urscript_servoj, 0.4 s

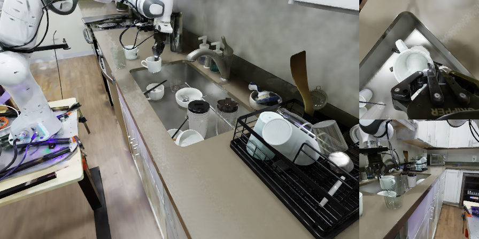R joints 6 32 5 -80 1 101 57, 646 127 59, -21 4 -98, 69 71 -12, 8. Camera 298 -952 499, 33 71 -62, 91 -42 0
servoj([0.1016, 0.5521, 0.0902, -1.3932, 0.0144, 1.7570, 0.9871])
rq_move(232)

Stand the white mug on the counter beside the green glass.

servoj([0.1822, 0.5166, 0.0955, -1.3787, 0.0864, 1.7269, 1.3148])
rq_move(254)
